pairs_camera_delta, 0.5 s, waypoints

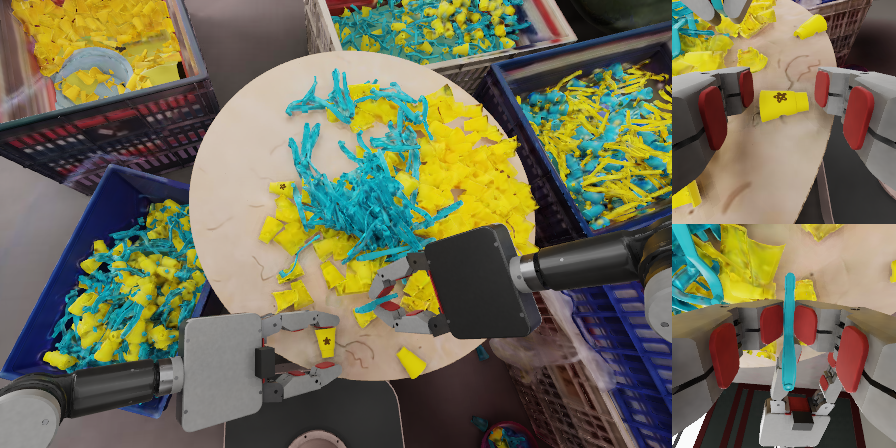R 78 144 608, -59 30 75, 25 95 -19, 11. L -8 226 606, 79 7 60, 3 99 -15, 69. Camera 668, 9 -28 -96

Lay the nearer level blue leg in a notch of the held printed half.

R: position x=+0 y=+0 z=+0 rotation rx=-0.1 ry=+0.0 rz=+0.3 grip=-1 | L: position x=-6 y=-14 z=-49 rotation rx=+0.5 ry=-0.2 rz=+0.3 grip=-30
